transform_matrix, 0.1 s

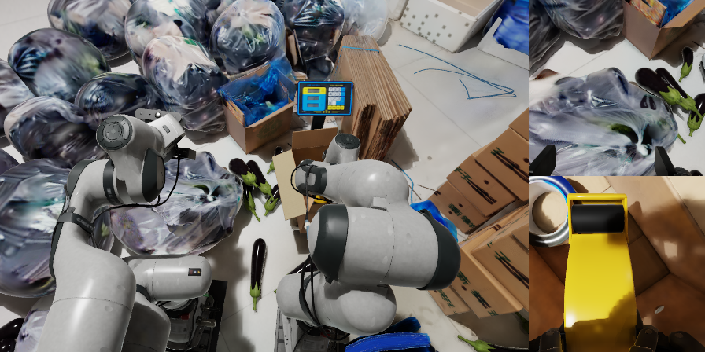R 391 -239 274, 0 -1 -100, -34 -94 1, 53. L 351 259 524, 47 0 -88, -1 -100 -1, 89. Camera -135 -48 1277, 51 4 -86, 11 -99 2
right matrix: 0.941 -0.337 0.000 0.391 -0.337 -0.941 -0.010 -0.239 0.004 0.009 -1.000 0.274; gripper: 0.053
left matrix: 0.881 -0.012 0.472 0.351 -0.016 -1.000 0.003 0.259 0.472 -0.010 -0.882 0.524; gripper: 0.089

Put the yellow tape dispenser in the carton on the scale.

right matrix: 0.941 -0.339 0.005 0.392 -0.339 -0.941 -0.008 -0.237 0.008 0.006 -1.000 0.240; gripper: 0.013
